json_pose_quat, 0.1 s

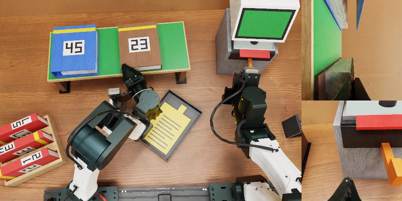R 356 -249 162, 92 -8 -40, -8 -100 0, 0. L 409 112 158, 89 46 0, 0 0 100, 4. Camera 16 22 931, 34 1 -94, -3 -100 -2
{"right": {"position": [0.356, -0.249, 0.162], "rotation": [0.023, 0.835, -0.034, 0.549], "gripper": 0.000}, "left": {"position": [0.409, 0.112, 0.158], "rotation": [0.367, 0.365, 0.604, 0.606], "gripper": 0.004}}

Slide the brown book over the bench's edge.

{"left": {"position": [0.407, 0.110, 0.161], "rotation": [0.368, 0.372, 0.600, 0.605], "gripper": 0.000}}
